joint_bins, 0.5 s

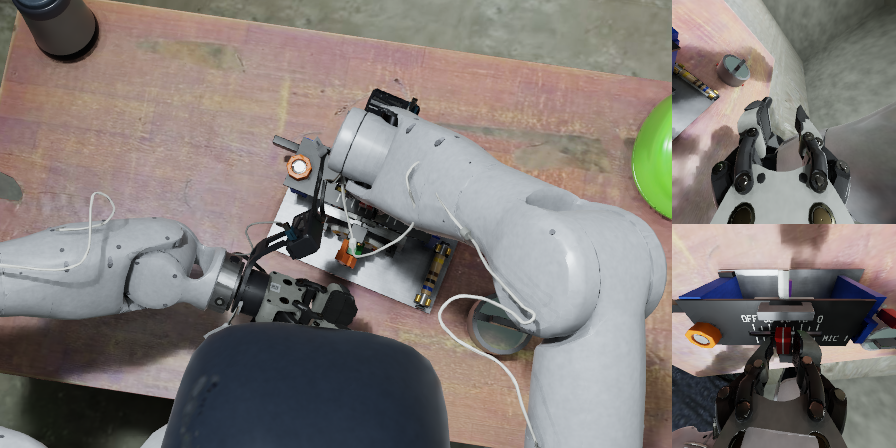R joints 26 -97 -59 -79 108 38 16, 404 -30 145, 0 1 -100, -24 -97 -1, 27. L joints 26 -41 15 -105 -3 -35 -5, 220 -23 231, -16 -97 -18, -63 -4 77, 29. Camera 181 -15 1303, 15 2 -99, 15 -99 0

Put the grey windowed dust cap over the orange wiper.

128 128 128 128 128 128 128 55 129 88 128 151 170 143 127 59
